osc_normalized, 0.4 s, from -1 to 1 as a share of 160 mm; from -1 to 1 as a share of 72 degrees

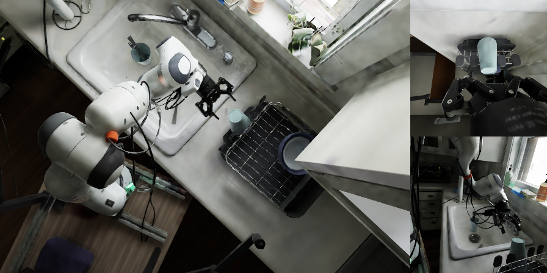R 441 -303 360, -27 -82 -51, 95 -30 -1, 88. Camera 274 -294 1629, 3 2 -100, 42 -91 0

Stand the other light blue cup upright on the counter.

[0.001, 0.001, 0.002, -0.005, 0.000, 0.000, -0.99]
